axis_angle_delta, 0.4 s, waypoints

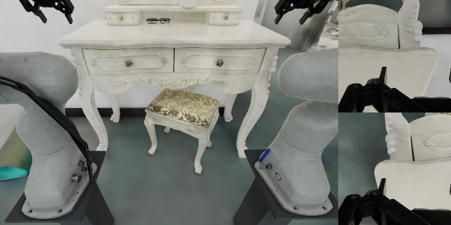R 348 -417 830, 48 0 -88, 2 100 1, 87. L 348 419 835, 47 2 -88, 0 100 3, 88. Camera -348 29 952, 79 -1 -61, -1 -100 0

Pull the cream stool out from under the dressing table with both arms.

right position: -1.7 6.6 -8.1; rotation: -0.76 0.50 -0.42 18.2
left position: -3.3 -5.5 -11.7; rotation: 0.46 0.66 -0.59 29.4
